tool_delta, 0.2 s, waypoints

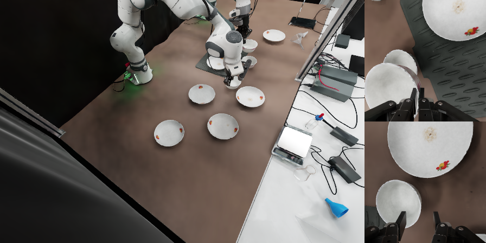R 246 756 786, 14 97 22, -53 26 -81, 44. L 388 708 1131, 19 95 -23, -54 30 79, 6. Camera 860, -7 83 55, 100 8 0

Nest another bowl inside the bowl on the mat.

R499500497500500500501 L497469514500506511494
